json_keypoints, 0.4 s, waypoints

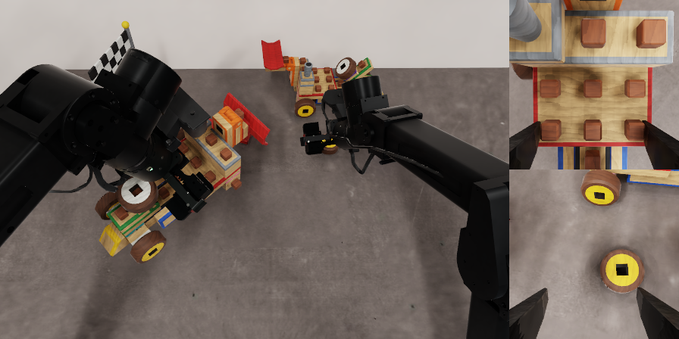R 542 -182 85, 59 20 -78, 19 -98 -10, 69. L 344 93 249, 37 -20 -91, -74 -65 -16, 77. Camera 19 -5 714, 58 -3 -81, -4 -100 0
{"right": {"points": [470.7, -205.7, 178.4, 533.3, -138.7, 89.0, 550.6, -225.7, 80.4]}, "left": {"points": [299.4, 117.3, 358.3, 308.0, 61.5, 241.7, 380.1, 125.2, 257.3]}}

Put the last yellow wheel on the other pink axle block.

{"right": {"points": [508.9, -216.7, 146.0, 558.9, -161.4, 41.9, 576.6, -249.3, 42.3]}, "left": {"points": [257.6, 120.2, 343.6, 270.7, 64.8, 229.9, 328.3, 125.5, 238.1]}}
